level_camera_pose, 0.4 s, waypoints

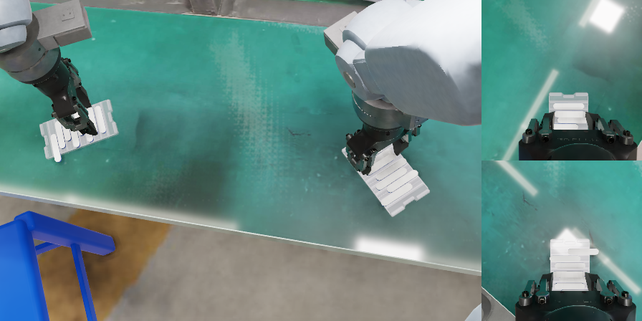R 49 832 315, 0 100 -1, 85 1 52, 48. L -385 837 417, 0 100 0, 29 0 -96, 48. Camera 861, -16 92 36, 98 17 0
R512708329500600499585501552048 L404709354500600500529500404048

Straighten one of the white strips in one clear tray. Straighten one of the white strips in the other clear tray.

R513709329500600499585501552044 L404709354500600501528501404044
